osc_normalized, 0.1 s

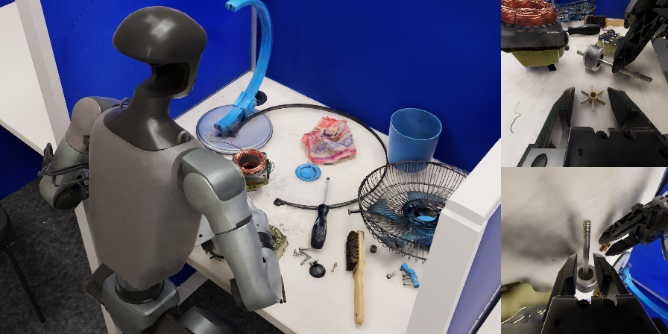R 131 -5 23, 22 59 -78, 15 77 62, 23. L 151 57 15, 37 -84 -40, -92 -40 -1, 50. Camera -477 -667 992, 54 50 -67, 68 -73 0

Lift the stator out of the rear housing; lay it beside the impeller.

[0.006, -0.048, 0.075, 0.000, 0.000, 0.000, 0.45, -0.011, 0.036, 0.067, 0.000, 0.000, 0.000, -0.22]
